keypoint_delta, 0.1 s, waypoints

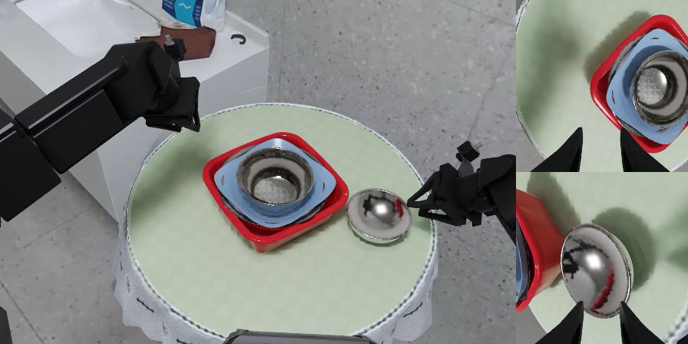R 295 677 543, -57 76 31, 76 63 -15, 30. L -112 558 619, 29 92 27, 95 -24 -21, 32. Camera 769, 1 74 68, 100 -1 0

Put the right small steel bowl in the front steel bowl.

R514502498497497502503503498 L500500501504498497496501499
